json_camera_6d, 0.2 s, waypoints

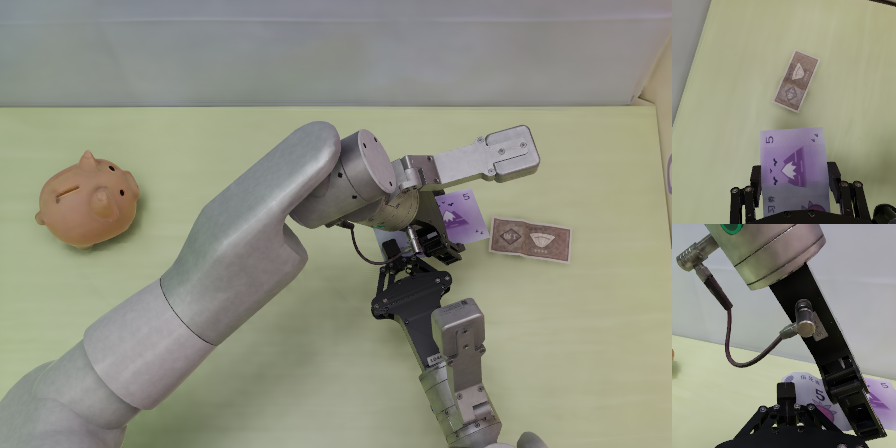R 60 30 893, -37 -85 36, 93 -36 11, 0. L 119 -4 918, 47 12 88, 29 91 -28, 62. Camera 1027, 0 -30 -95
{"right": {"position": [0.060, 0.030, 0.893], "rotation": [-0.035, -0.378, -0.925, 0.927, -0.359, 0.111], "gripper": 0.000}, "left": {"position": [0.119, -0.004, 0.918], "rotation": [0.834, -0.388, -0.393, 0.292, 0.914, -0.283], "gripper": 0.062}}

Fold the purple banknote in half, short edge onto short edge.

{"right": {"position": [0.060, 0.030, 0.893], "rotation": [-0.035, -0.378, -0.925, 0.927, -0.359, 0.111], "gripper": 0.000}, "left": {"position": [0.122, -0.003, 0.916], "rotation": [0.831, -0.390, -0.397, 0.291, 0.913, -0.287], "gripper": 0.058}}
